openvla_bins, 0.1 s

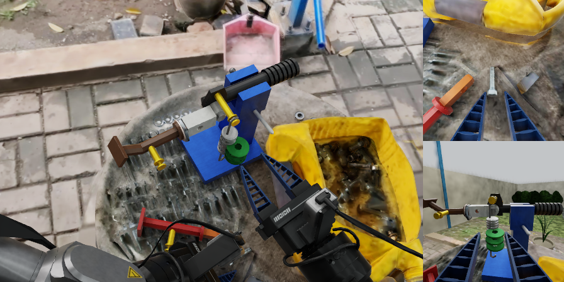R 70 41 774, -59 -77 26, 80 -49 35, 38. L 24 220 848, 59 0 80, 53 75 -39, 27. Camera 849, 7 -50 -87

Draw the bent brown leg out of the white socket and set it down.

128 128 128 128 128 128 98 123 123 116 129 125 129 67
